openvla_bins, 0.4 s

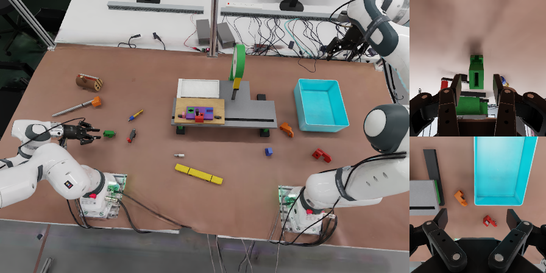R 589 -335 904, -1 48 88, 100 4 -1, 87. L -599 -16 1150, 68 5 74, -35 -86 38, 43. Camera 1113, 1 -41 -91

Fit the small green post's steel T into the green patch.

128 128 128 128 128 128 255 130 128 130 128 128 128 123
